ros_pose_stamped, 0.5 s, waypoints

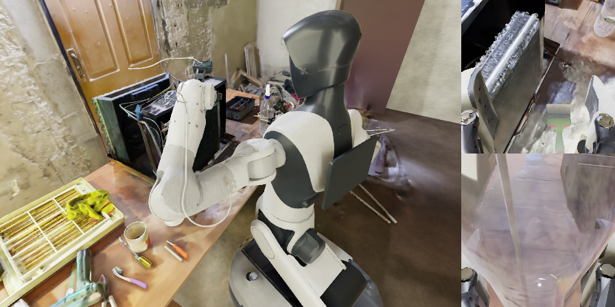R 456 -251 130, 92 38 -11, 39 -92 8, 81. L 348 180 417, 67 -62 -40, -68 -74 1, 79. Camera -408 651 809, 63 -48 -61, -60 -80 0
right_pose: {position: {x: 0.4561, y: -0.2507, z: 0.1297}, orientation: {x: -0.725, y: -0.175, z: -0.658, w: 0.106}}
right_gripper: {position: 0.0813}
left_pose: {position: {x: 0.3483, y: 0.1797, z: 0.4169}, orientation: {x: 0.781, y: -0.302, z: 0.508, w: 0.202}}
left_gripper: {position: 0.0794}

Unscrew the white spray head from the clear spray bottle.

right_pose: {position: {x: 0.4374, y: -0.1931, z: 0.1170}, orientation: {x: -0.745, y: 0.014, z: -0.666, w: -0.045}}
right_gripper: {position: 0.0402}
left_pose: {position: {x: 0.3654, y: 0.0363, z: 0.3615}, orientation: {x: 0.633, y: -0.384, z: 0.567, w: 0.362}}
left_gripper: {position: 0.0791}
